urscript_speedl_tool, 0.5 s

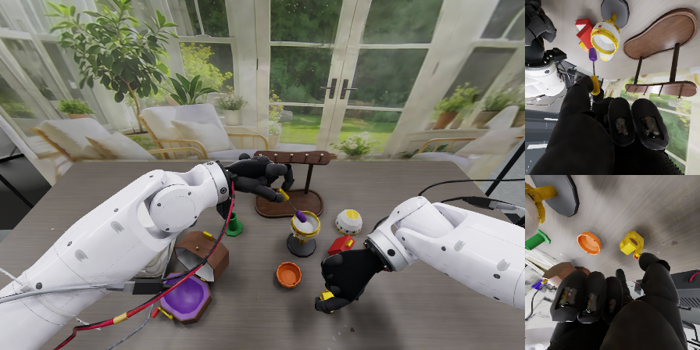R 153 545 186, -5 99 -14, 99 7 14, 45, tips -27 -124 208, -14 -174 204, -10 -118 108, 4 -115 107, 15 -113 96. L 52 374 341, 77 58 -26, 41 -14 90, 9, tips -6 147 194, 0 151 178, -8 128 111, 4 125 96, 20 119 86. Camera 616, 0 68 73, 100 0 0

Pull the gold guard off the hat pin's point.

speedl(in_tool([-0.034, -0.003, -0.004, 0.46, -0.19, 0.48]), a=5) # right
rq_move(149) # right
set_thumb([0.003, -0.002, 0.000]) # right
set_index([0.003, 0.004, -0.001]) # right
set_middle([0.000, 0.000, 0.000]) # right
set_ring([0.000, 0.000, 0.000]) # right
set_little([0.000, 0.000, 0.000]) # right
speedl(in_tool([0.000, 0.000, 0.000, 0.00, 0.00, 0.00]), a=5) # left
rq_move(255) # left
set_thumb([0.000, 0.000, 0.000]) # left
set_index([0.000, 0.000, 0.000]) # left
set_middle([0.000, 0.000, 0.000]) # left
set_ring([0.000, 0.000, 0.000]) # left
set_little([0.000, 0.000, 0.000]) # left
